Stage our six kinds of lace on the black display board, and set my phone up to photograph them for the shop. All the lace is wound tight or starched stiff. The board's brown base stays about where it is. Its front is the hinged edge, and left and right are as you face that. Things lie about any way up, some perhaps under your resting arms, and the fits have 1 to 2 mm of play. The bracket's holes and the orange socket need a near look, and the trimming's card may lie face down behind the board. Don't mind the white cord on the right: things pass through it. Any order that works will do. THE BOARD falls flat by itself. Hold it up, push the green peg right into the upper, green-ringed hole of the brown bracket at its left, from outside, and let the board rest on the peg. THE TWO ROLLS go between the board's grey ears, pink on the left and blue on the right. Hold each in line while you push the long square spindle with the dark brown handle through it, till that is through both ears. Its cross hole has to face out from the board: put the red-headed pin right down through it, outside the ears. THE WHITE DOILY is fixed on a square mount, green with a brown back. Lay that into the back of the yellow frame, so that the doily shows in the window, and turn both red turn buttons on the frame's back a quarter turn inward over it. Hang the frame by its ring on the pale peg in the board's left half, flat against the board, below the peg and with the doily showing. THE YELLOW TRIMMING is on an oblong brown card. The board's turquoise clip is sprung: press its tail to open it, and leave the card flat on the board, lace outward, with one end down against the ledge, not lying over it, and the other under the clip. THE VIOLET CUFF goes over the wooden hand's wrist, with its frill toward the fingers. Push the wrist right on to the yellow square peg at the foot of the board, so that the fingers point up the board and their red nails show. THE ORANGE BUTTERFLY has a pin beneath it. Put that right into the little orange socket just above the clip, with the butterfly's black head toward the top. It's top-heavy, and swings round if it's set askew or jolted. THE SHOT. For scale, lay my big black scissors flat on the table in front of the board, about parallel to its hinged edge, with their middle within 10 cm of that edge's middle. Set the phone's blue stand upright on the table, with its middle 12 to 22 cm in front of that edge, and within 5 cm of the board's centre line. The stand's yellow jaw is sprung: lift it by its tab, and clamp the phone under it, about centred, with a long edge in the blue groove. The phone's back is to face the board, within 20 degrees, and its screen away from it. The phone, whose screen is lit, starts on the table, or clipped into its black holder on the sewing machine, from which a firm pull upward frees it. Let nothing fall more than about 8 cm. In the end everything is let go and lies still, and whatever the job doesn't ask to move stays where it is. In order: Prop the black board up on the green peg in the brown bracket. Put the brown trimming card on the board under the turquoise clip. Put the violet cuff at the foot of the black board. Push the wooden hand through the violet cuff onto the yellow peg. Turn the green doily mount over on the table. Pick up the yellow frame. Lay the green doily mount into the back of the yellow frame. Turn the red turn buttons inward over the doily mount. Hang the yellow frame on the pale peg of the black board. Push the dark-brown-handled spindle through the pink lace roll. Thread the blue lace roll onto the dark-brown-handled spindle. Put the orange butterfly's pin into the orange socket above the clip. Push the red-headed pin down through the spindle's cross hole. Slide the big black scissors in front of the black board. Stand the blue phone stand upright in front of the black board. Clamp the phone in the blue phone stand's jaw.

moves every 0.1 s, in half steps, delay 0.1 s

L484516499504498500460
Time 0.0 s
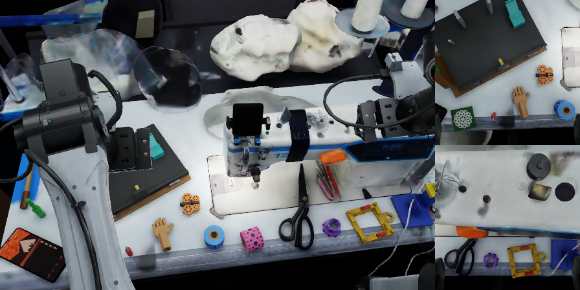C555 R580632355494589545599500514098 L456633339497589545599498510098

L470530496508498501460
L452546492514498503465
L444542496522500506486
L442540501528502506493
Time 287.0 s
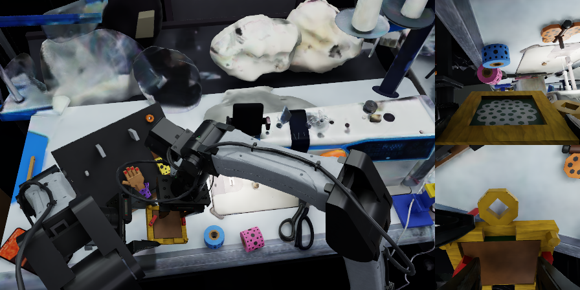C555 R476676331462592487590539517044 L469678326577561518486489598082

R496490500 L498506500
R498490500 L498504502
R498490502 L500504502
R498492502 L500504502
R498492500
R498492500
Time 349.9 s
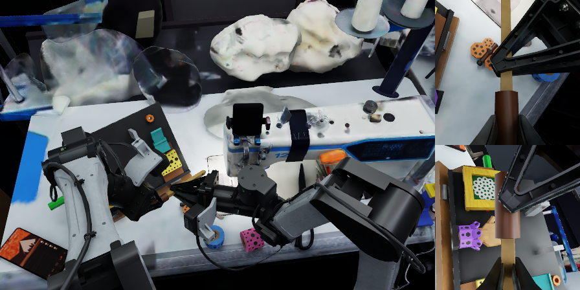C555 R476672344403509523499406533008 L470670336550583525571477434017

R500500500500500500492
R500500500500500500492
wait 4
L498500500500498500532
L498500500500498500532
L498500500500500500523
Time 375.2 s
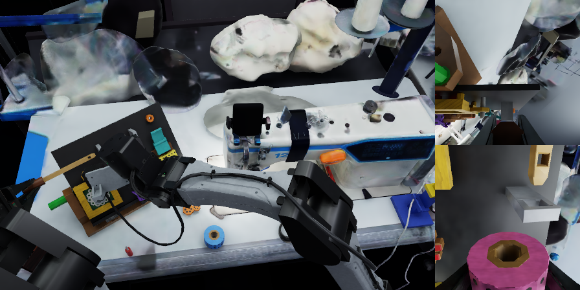C555 R447664366453550573469413539048 L406663343528547584465424554017

R478468518509500519490
R481464515509500519490
R481464513509500519490
R481466511507500517490
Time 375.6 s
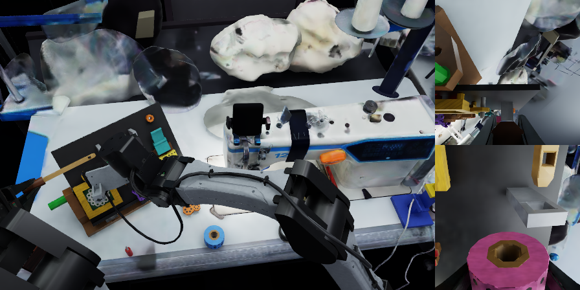C555 R447665367453549573469413539048 L406664343528547584465424554017

R481468511507500517490
R485470509507502515490
R487476509505502512490
R492482505503502508490
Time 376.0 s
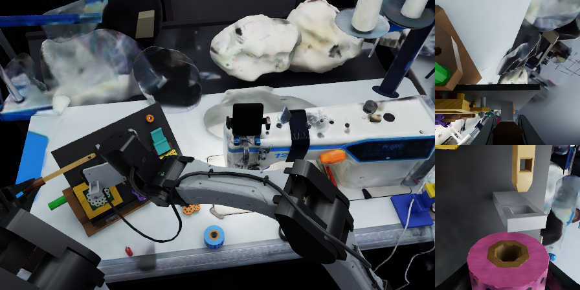C555 R445662368451546574473411537048 L406663343528547584465424554017

R496490504
hold
hold
R502504500
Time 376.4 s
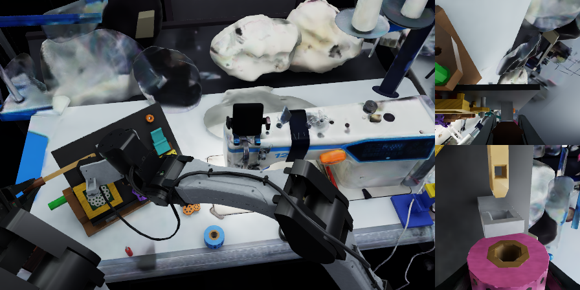C555 R444660368449543575476410536048 L406663343528547584465424554017

R502502500
R504502500
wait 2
R498502500 L502498500
R496506500 L506498502502500502490
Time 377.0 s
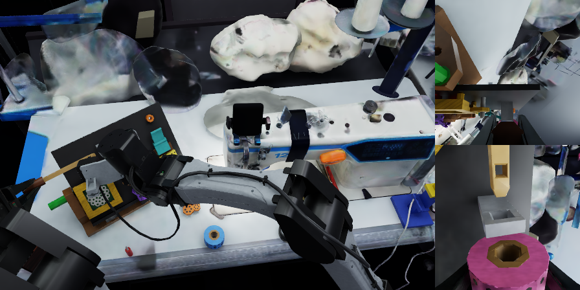C555 R444660368450543575476410536048 L406663343528547584465424554017

R492508501 L508498503504500502490
R490512501 L508496505506500504490
R490512499 L502496504506500504490
R490510499 L498496506
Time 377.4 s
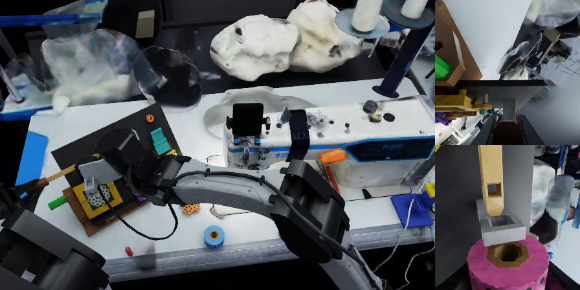C555 R443661369450543575477410536048 L408664343528547584465424554017

R494506500 L496496504
R496504498 L496496504
R500504496 L498496504
R500506496 L498496504
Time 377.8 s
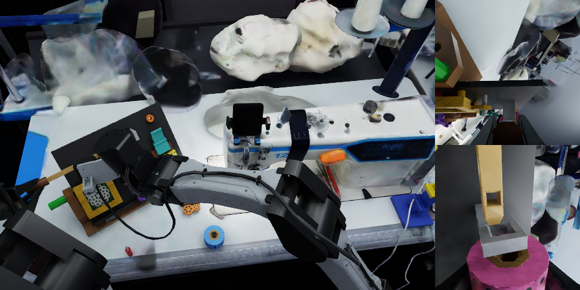C555 R442661370450543576477410536048 L407664343527547584466423554017

R500506496 L498496504
R500506496 L500496502
R500506496
R500504496
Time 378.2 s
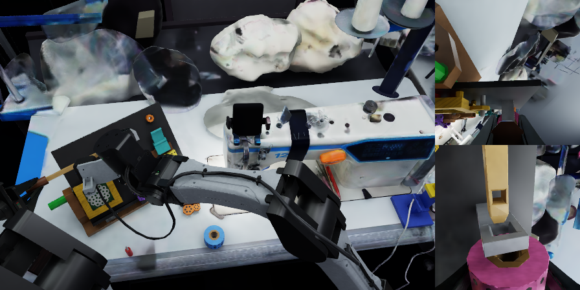C555 R442662370450543576477410536048 L407663343527546585466422553017

R500504496
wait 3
R496500494
R495502490500496498490
R495502492
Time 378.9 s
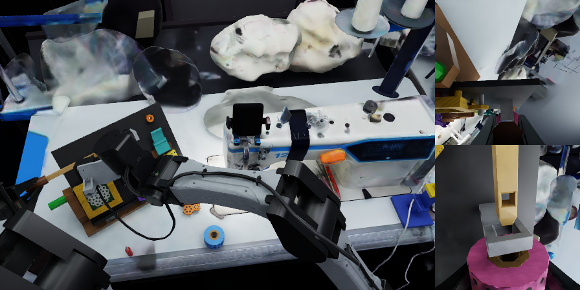C555 R442662369451543575476410536048 L407663343527545585466422553017

R496500496
hold
hold
hold
L500502502500500500507
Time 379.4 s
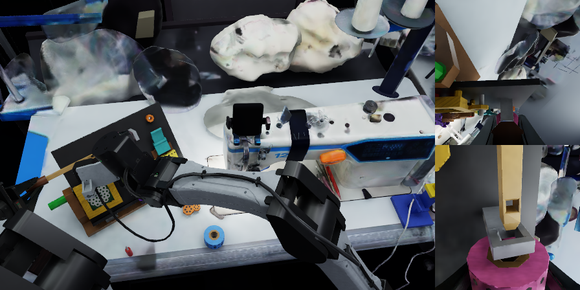C555 R442662368450544575476410536048 L407663343527545585466422553017

L500502504502500502500
hold
hold
L504498502
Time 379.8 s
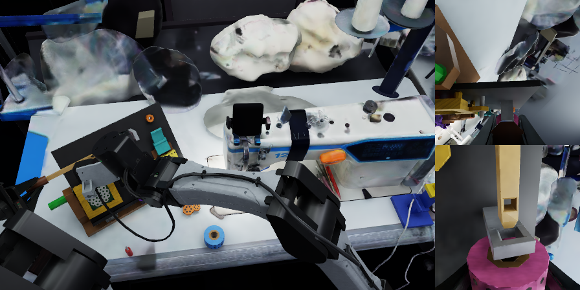C555 R442662368450544575475410536048 L407663344527545585466422552017

L506498504
L508498505
L508496505
L506494504
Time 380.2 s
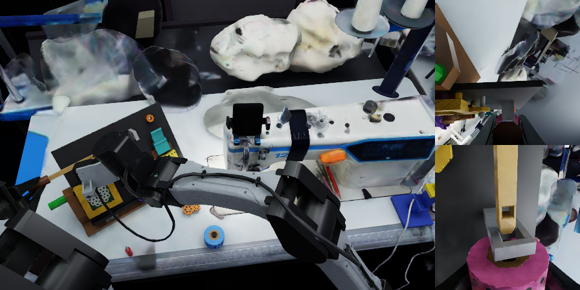C555 R442662368450544575475410536048 L408664344527545585466422552017

L506494504
L506496504
L506498504
L506498502
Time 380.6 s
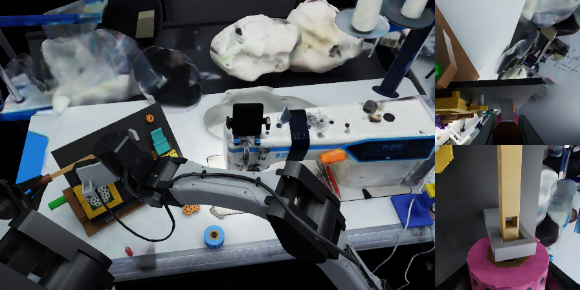C555 R442662368450544574475410536048 L409663345527545585466422552017

L504498504
L504498504
L506498504
L508498505
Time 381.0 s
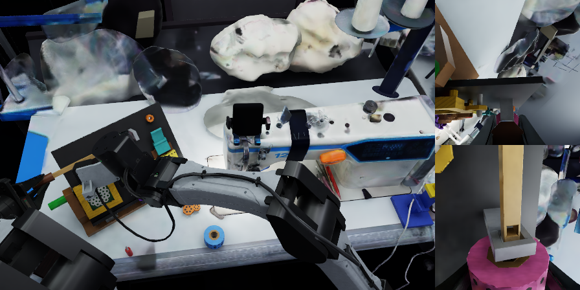C555 R442662368450544574475410536048 L410663346527545585466422552017

L511498507
L507498507
L509498507
L509498509
